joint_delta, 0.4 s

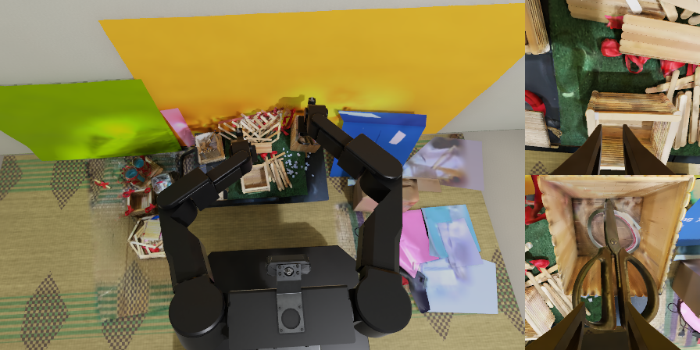R joints -77 17 87 -55 -88 -43 75, 605 -157 188, 6 0 -100, -9 -100 0, 34. L joints 61 -18 -76 75 74 61 -70, 536 99 124, 16 -3 -99, 11 -99 5, 18. Camera 58 57 1240, 35 -2 -94, -6 -100 0

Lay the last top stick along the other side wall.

R485606525283485418417499 L535617492326511442488501
